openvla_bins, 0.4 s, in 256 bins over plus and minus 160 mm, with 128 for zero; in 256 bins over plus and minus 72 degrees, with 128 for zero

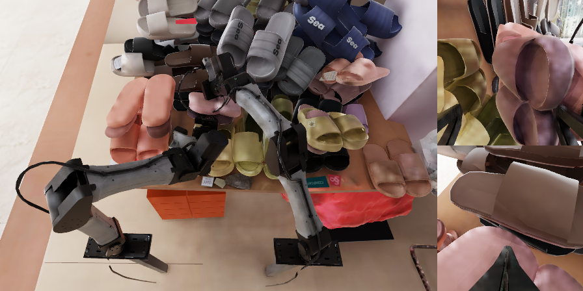R -43 -216 949, -44 -15 88, 85 -37 36, 0. L -38 -57 815, 5 -61 79, 9 -78 -61, 98. Camera 881, -1 -52 -86

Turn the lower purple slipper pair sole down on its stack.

128 128 128 128 128 128 0 128 126 131 128 127 127 254
